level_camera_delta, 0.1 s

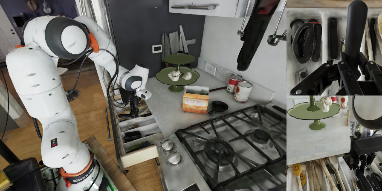R -137 623 705, -31 95 -7, -27 -2 96, 26. Camera 592, -6 56 83, 100 10 0

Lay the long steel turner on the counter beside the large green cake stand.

R483494494500500499474
